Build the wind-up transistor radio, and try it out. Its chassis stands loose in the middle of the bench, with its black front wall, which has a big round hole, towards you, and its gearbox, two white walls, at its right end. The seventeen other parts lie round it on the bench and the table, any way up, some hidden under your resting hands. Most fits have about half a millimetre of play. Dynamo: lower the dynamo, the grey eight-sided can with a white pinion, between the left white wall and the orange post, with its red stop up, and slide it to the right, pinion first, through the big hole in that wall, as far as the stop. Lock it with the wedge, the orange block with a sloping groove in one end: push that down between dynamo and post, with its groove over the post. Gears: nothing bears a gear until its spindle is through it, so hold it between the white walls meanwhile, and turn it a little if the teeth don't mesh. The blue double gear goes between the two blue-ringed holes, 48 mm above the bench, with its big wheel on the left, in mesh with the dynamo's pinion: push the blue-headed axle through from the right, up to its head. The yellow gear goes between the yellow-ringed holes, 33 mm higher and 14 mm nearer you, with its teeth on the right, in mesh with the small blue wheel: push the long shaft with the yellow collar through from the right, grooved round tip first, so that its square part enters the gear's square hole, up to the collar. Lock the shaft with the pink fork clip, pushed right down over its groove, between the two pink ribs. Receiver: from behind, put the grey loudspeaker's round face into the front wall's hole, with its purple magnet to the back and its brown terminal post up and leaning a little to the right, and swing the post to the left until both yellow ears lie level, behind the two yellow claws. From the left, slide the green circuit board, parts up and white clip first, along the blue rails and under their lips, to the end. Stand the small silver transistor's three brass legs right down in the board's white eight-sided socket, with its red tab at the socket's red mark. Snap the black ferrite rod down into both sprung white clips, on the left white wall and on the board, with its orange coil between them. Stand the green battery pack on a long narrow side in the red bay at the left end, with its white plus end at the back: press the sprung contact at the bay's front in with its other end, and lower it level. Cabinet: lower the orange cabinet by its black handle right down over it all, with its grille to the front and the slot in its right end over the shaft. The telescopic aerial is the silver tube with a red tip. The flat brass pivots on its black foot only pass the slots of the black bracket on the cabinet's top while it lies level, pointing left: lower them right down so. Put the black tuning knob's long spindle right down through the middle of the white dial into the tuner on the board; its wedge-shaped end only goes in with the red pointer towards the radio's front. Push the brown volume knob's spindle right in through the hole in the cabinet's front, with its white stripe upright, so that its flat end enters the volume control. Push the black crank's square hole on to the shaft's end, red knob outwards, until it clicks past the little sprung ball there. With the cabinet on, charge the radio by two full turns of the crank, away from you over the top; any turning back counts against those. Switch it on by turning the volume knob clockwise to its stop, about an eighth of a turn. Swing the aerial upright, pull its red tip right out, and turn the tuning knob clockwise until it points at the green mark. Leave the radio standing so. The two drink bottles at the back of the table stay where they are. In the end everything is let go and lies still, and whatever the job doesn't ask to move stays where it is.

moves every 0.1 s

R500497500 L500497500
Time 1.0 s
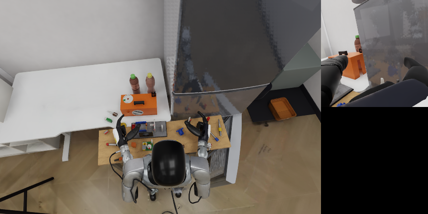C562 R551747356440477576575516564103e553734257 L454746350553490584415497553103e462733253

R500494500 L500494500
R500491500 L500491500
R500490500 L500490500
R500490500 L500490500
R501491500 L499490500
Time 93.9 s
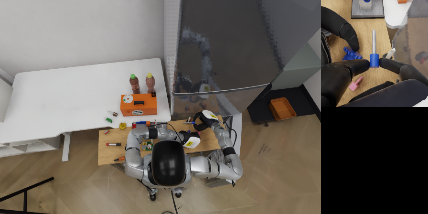C562 R556758354432573505502496600015e586712277 L545773339514581558587518454042e470713319

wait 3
L500495500
L500490500
L500485501
L500483500
L498481500498496498490
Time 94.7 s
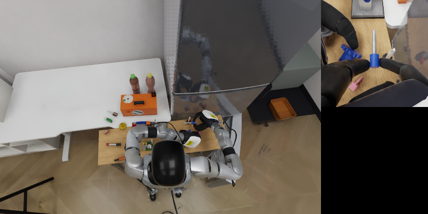C562 R556758354432573505502496600015e586712277 L545768339514580558587519453042e469711320

L497480499496494496490
L493474498494492493490
L489471498493490492490
L480466497491487490490
L474463496490485488490
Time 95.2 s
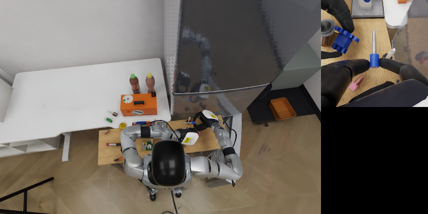C562 R556758354432573505502496600015e586712277 L538758339513584553594507466042e460709319

L469466497491485488490
L469470496493486489490
L474476496495488491490
L472480498496488492490
L469483499497488493490
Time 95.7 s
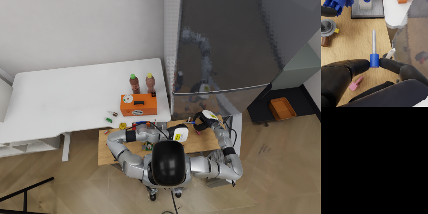C562 R556758354432573505502496600015e586712277 L524749337513587548599493486042e443707310

L463484500497487494490
L477487498498491495490
L478489498498492495490
L473492498498491496490
L460494501498488498490
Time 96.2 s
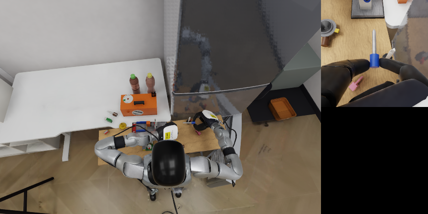C562 R556758354432573505502496600015e586712277 L509745337509588547599488503042e432702299

L475493499499492497490
L475494499499493498490
L471496499499492498490
L465499500499491500490
L467499499500492499490
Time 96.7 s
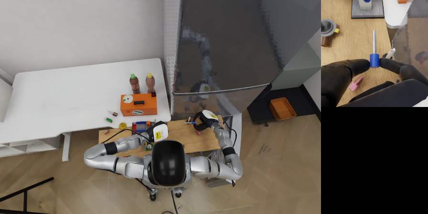C562 R556758354432573505502496600015e586712277 L495744336504588548598488515042e427691287

L466499499500492500490
L472501500500493500490
L472501500500494501490
L467504499500493502490
L470506499499494503490
